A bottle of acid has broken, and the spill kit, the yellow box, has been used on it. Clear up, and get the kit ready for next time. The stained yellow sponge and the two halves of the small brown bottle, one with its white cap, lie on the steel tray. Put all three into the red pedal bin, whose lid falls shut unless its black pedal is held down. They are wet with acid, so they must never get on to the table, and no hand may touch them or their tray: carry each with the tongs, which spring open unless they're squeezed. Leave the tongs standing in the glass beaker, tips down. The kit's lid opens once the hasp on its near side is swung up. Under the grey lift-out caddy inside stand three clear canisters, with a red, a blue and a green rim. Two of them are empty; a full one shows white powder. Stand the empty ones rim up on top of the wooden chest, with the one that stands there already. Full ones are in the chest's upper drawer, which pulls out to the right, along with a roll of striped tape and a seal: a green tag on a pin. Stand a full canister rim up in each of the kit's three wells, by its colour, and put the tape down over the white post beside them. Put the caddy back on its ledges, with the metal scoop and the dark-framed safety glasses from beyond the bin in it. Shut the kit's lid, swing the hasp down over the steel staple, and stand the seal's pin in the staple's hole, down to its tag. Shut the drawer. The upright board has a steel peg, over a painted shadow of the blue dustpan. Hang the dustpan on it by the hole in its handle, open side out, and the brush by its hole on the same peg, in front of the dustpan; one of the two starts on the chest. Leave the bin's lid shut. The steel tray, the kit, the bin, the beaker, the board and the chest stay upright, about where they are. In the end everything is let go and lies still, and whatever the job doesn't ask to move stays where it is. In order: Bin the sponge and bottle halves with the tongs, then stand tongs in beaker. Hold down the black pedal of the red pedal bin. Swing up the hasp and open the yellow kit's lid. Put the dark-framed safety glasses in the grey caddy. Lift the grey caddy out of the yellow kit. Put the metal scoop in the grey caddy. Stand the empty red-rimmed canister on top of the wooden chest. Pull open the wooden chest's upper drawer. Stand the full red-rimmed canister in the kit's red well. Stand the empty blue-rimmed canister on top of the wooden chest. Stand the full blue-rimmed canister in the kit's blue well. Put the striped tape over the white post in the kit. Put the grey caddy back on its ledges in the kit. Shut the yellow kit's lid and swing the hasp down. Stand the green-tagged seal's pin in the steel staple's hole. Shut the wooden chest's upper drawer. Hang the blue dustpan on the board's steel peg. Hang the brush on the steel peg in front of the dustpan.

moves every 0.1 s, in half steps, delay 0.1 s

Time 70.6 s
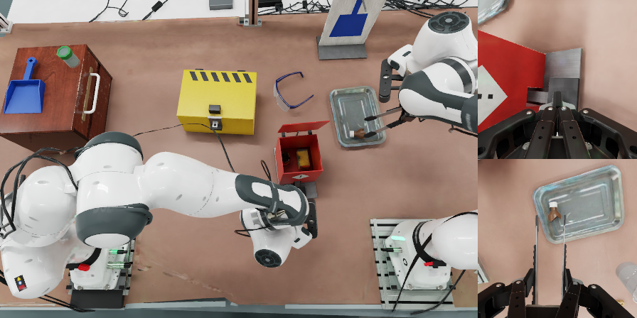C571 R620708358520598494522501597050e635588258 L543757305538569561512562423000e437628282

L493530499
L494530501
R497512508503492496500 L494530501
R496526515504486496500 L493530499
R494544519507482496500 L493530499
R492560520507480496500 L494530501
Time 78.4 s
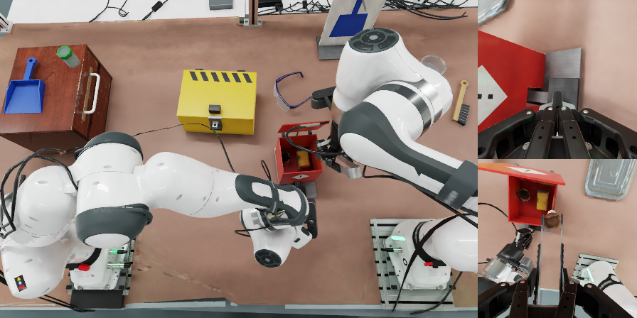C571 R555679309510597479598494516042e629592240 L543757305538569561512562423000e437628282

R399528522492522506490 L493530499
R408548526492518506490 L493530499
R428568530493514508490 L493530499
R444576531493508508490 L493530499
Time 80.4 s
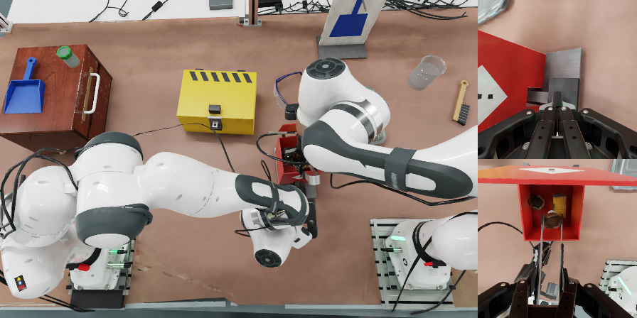C571 R541701311506597476600496505042e622589257 L543757305538569561512562423000e437628282

R485516523 L493530499
R485516523 L493530499
R486514521 L493530499
R489510514 L493530499
R492506506 L493530499
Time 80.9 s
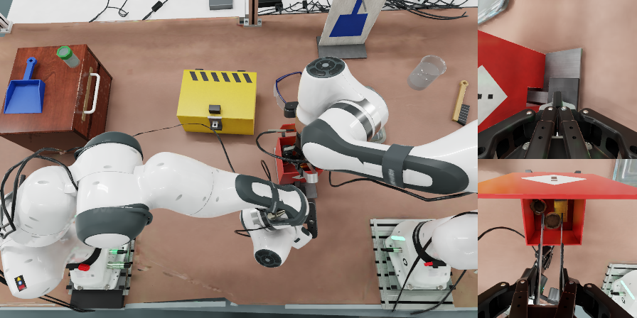C571 R540703314504597477600497505042e621589259 L543757305538569561512562423000e437628282

R496504500 L493530499
L493530499
R500498496 L493530499
R503496496 L493530499
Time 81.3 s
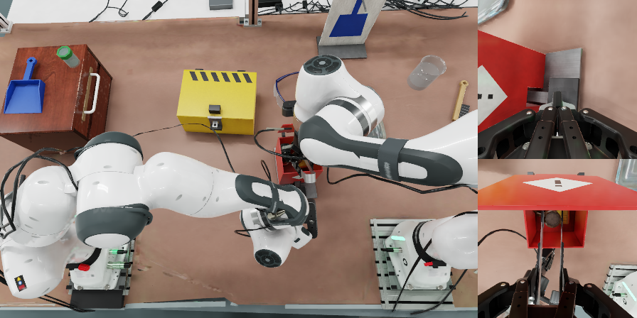C571 R539704314504597475600497505042e620589261 L543757305538569561512562423000e437628282

R502492499 L493530499
R503490501 L493530499
R503488501 L493530499
R503490501 L493530499
R503490501 L493530499
R504490500 L493530499
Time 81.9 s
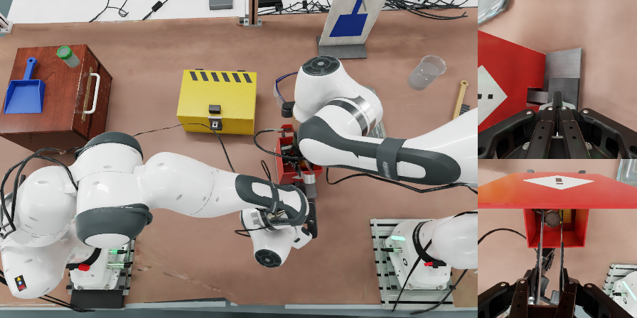C571 R538704314504597475600497505042e620589262 L543757305538569561512562423000e437628282

R504492500 L493530499
R504494500 L494530501
R504496498 L493530499
L493530499
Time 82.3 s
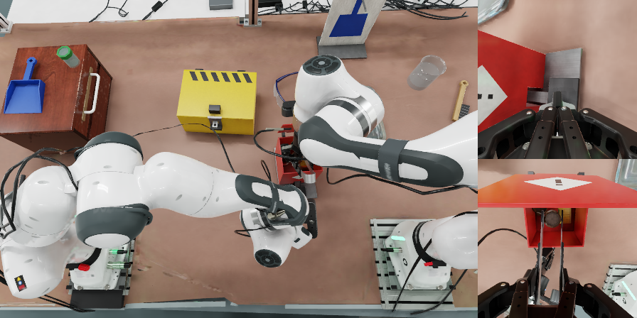C571 R539703314504597476600497505042e621589261 L543757305538569561512562423000e437628282

L493530499
L493530499
R502504499 L493530499
R502504499500500500514 L493530499
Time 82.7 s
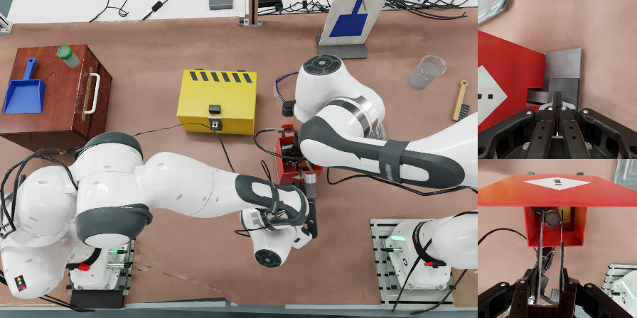C571 R539703314504597476600497505042e621589260 L543757305538569561512562423000e437628282

R502504499500500500508 L493530499
R502504499500500500508 L493530499
L493530499
L493530499
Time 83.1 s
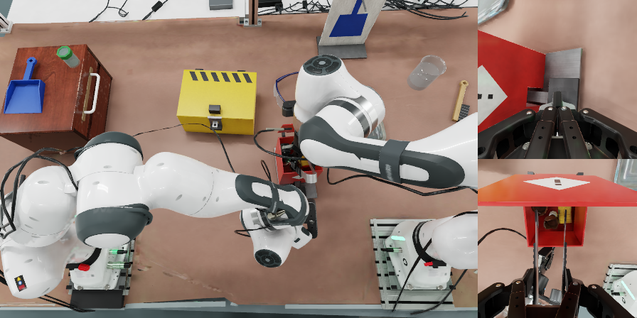C571 R539703314504597476600497505050e621589260 L543757305538569561512562423000e437628282

L493530499
L493530499
L493530499
L493530499
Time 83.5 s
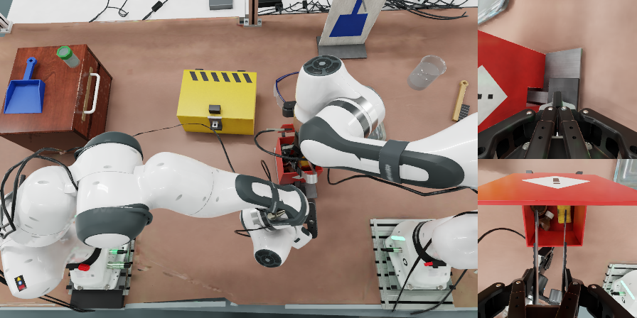C571 R539703314505597476600496505050e621589260 L543757305538569561512562423000e437628282

L493530499
L493530499
R497474499 L493530499
R497448495 L493530499
